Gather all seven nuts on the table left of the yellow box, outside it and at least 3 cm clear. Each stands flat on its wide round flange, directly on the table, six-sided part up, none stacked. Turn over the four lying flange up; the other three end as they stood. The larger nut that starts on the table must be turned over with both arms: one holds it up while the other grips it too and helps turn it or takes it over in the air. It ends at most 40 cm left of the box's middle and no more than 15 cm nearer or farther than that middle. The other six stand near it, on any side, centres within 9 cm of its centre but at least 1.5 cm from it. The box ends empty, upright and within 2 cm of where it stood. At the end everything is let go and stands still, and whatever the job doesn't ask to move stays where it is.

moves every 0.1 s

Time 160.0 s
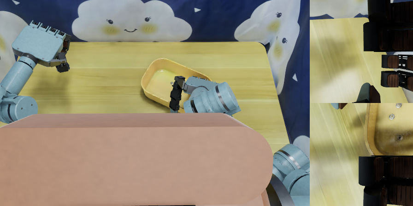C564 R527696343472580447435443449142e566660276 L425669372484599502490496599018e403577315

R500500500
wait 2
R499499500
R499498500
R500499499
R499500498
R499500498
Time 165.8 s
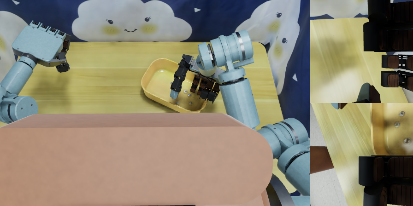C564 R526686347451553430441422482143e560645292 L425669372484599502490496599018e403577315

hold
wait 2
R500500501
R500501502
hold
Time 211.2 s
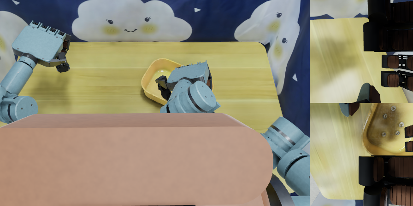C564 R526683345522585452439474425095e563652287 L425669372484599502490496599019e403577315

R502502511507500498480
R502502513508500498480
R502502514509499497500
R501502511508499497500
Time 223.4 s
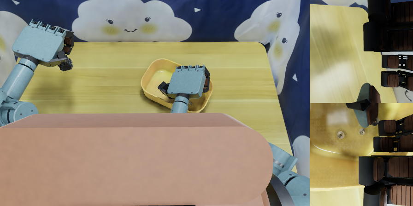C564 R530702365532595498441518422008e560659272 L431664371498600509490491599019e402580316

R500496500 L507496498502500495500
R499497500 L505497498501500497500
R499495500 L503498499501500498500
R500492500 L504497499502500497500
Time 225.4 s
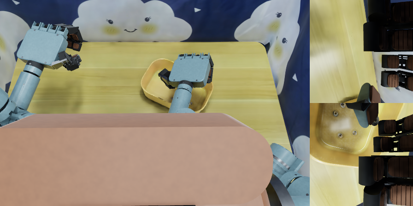C564 R528686365523597493438509422008e562660273 L442656369524595519489483598019e402587318

R496492501498501505500 L505497499502500496500
R496493500499501505500 L505497499502500497500
R495494500498500506500 L504497498501500497500
R494494500498500506500 L505496498501500496500
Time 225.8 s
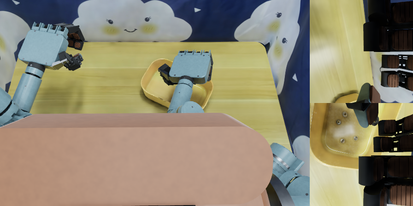C564 R526683365514598490437501423008e561659273 L444655368529593522488481597019e402589318

R494493501498501507500 L506497499501501497500
R493493500498501507500 L506497499502501497500
R496495500499501504500 L503498499
R496495500498501504500e501497508 L503498499501500497500
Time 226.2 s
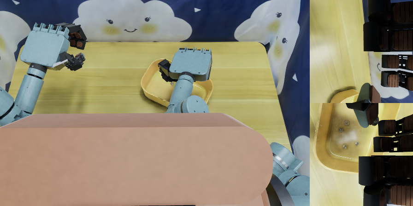C564 R524681364506599487436493424008e559658274 L446653368533591524488479597019e403591318

R494494500498501506500e501497509 L505496499501500496500
R494492502498501507500 L506497499501500496500
R494493500498501507500 L506496499502501496500
R496495500499500504500 L503498499
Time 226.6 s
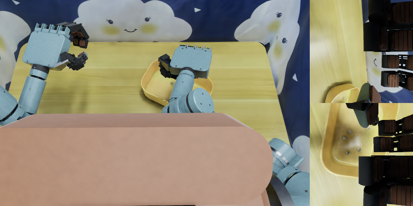C564 R522678365497599484436486425008e559656276 L448652368538589526488478597019e403592318

R495496500498500504500 L503498499501500498500
R494494501498501507500 L505496499501500496500e506503500
R494493501498501507500 L506496498501500496500
R494493500498501507500e501496508 L506496498502500497500
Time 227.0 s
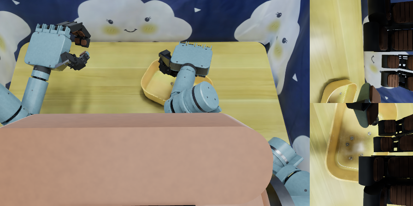C564 R519676365488597481436478426008e558655277 L450650367543586527487476596019e405593318

R495495500499501504500e503497509 L504498499
R496494501499500504500 L504498499501501497500
R494493501498500506500 L505496499502501496500
R494493500498501507500 L505497499502500497500
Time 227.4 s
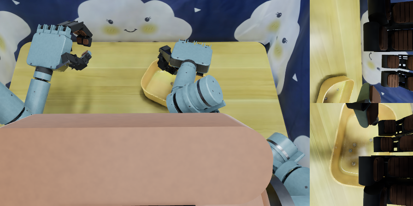C564 R517673365479595478438470427008e558654280 L452649367547583529486474596019e405596318

R494493500498501507500 L505497499501500496500
R496496500498501504500 L504498499
R496496500498501504500 L504498499501500498500
R494493501498501506500e503496509 L505496499502500497500
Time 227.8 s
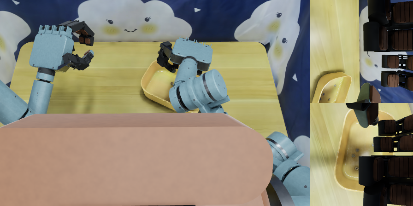C564 R514671364471592475440462430008e557652281 L454647367551580531485473595019e406597318

R494493500498501507500e504496510 L506496499502501496500e496507501
R495493501498501506500 L506496499502501496500e495508501
R496496500499500504500 L502498499
R495495500499500505500 L503498499501500497500
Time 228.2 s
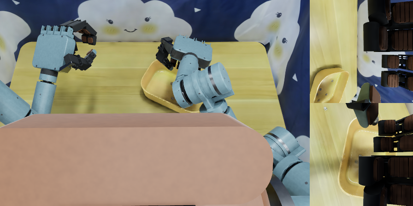C564 R512668365463589473443455431008e557651284 L456646366555577532484472595019e406600318

R494494500498501506500 L505497499501500496500
R494493500498501506500 L505497499501500497500
R494493501498501507500e503496509 L506496499502501496500
R496495501498501505500e505497509 L504497499
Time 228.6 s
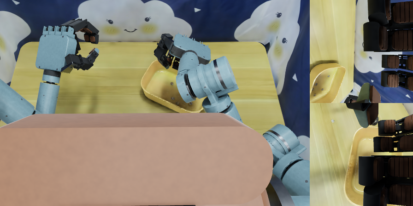C564 R509666364454584470447447433008e557649285 L458644366559573534483470594019e406602318

R497495501499500504500 L503498499501500498500
R494494500498501506500 L505496499501500497500e495508500
R494494500497501506500 L506497499501500496500e494509500
R494493500498501507500 L505496499501500495500
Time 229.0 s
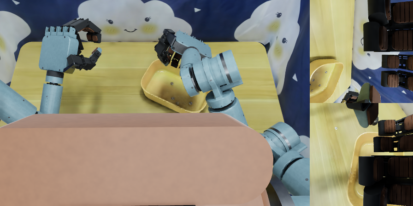C564 R507663365447579469451441436008e557648287 L460643365563569535482469593019e405605318

R496495500499501505500 L503498499
R496496500499500504500 L503498499501500498500
R494494500498501506500e503497506 L505496499502501496500
R494493500497501507500e502496507 L506496498502501496500
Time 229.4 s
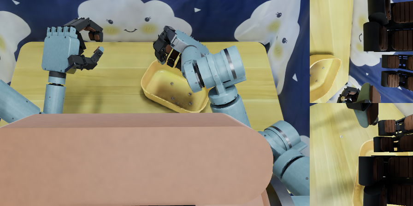C564 R504660364439572467456435439008e557647288 L462641365567565536481468593019e406606318

R495493501498500506500 L505497498502500497500e496510499
R496496501499501504500 L504498499e493509500
R496496500499501504500 L503498500500500497500
R494494500498500506500 L504496499501500496500
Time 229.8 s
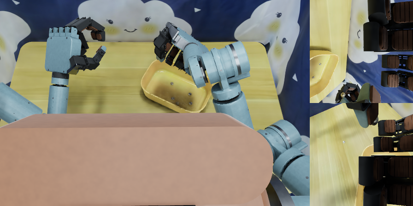C564 R503658365434567466460430441008e556646289 L464639364570561537480467592019e405609317

R494493500497501507500 L505496499502500496500
R494493500497501507500 L506497499502500496500
R496496500499500504500 L504498499
R496496500499501504500 L504498499501501498500e494508499
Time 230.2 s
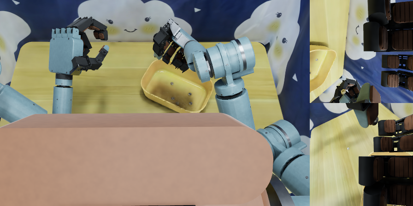C564 R501656365428560464466425444008e556645289 L467638364573557538479466592019e407612317

R494494500498501506500e503498505 L505496499501501496500e493511499
R493494500498501507500e503498506 L504497500501500496500
R495494501498501506500 L505497499502500497500
R497496500498500504500 L504498499
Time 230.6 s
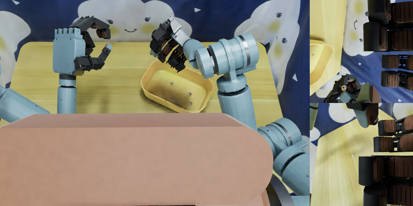C564 R498653364422551463473420446008e556644290 L469637364575553539477465591019e406615316

R496495500498500504500 L504498499501500497500
R494494500498501506500 L505497499501500496500e498511498
R494494500498501507500 L506497499501500497500e497511498
R494494500498501507500 L505497499501501496500
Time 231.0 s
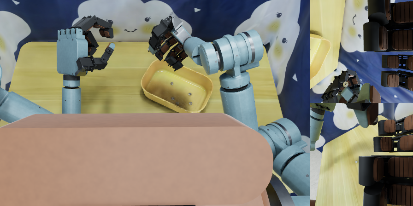C564 R496650365417543463479416449008e556643291 L471635363578548540476464590019e406618315

R496496500499501504500 L504499499
R496496500498500504500 L504500500501500499500
R494494500497500506500e503498504 L506499501
R494493500498501507500 L507499500500500498500
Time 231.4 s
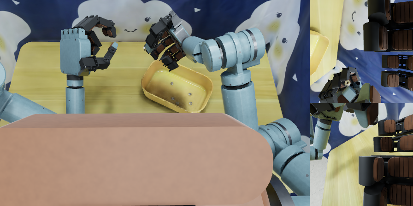C564 R493648364414534462487413452008e555643291 L473634363580545540475464590019e408620314

R495494501498501506500 L507499500
R496497500498501504500 L505500500
R496496500499501504500 L504500500501500499500
R495495500499500505500 L505500501
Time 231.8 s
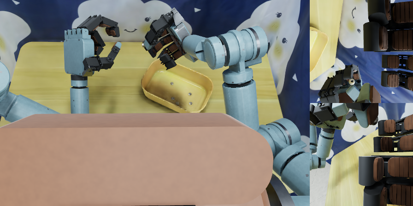C564 R492645365411527463492411454008e555642291 L475634364580543540475464590019e410621314

R495495500499500505500 L505501501
R496496500498501504500 L504501500
R496496500498501504500e504499504 L504500500
R496496500499500504500e505500504 L504500500
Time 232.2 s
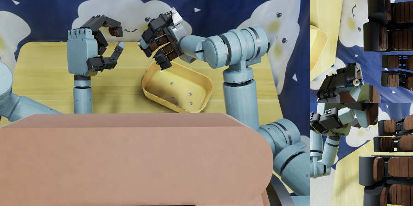C564 R489644364409519463499410457008e555642291 L477634364581543540475463590019e411622313

R499498500 L503500500500500499500
R498498500499500502500 L502501500
R497498500499501503500 L503501500
R498498500499501502500 L503500500
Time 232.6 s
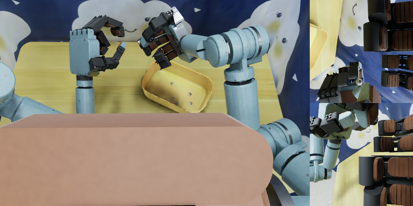C564 R489643365408516463501409458008e556642291 L478634364581543540474464590019e412623313

R498498500499500502500 L502501500
R498498500 L502501501
R498498500499500502500 L502500501
R498498500 L502500500
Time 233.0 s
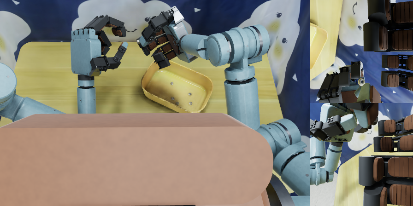C564 R488642365408513463503409459008e555642291 L479635364581543540474464590019e413623312

R498499500500500502500e505501503
R498498500e505501503 L502501500
R500499500499500501500 L502501500
R499498500 L502500500
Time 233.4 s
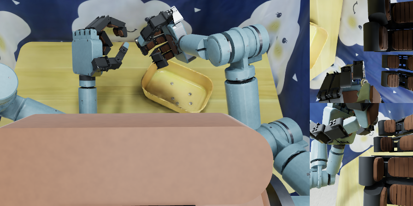C564 R487641364408510463506408460008e556642292 L480635364581543540474464590019e413623312

R498498500500501502500
R498498500500501502500 L502500500
R498498500499500502500 L502501501
R498499500 L501501501
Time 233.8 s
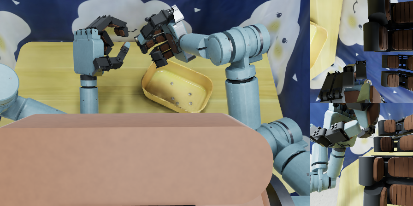C564 R487640365407508464508408461008e556642292 L481635364581543540474464590019e414624312

hold
hold
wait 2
L502500499504501501500
L503500499508502501500
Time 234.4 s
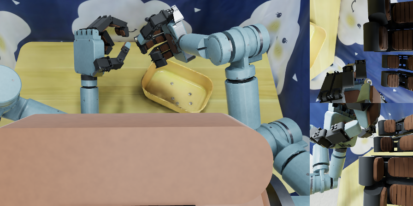C564 R487640365407507464508408461008e556642292 L481635364581541541475460588019e414625311

L502500500508501501500
L502500500506501502500
L502500499506502501500
L502500499507501501500e498513494
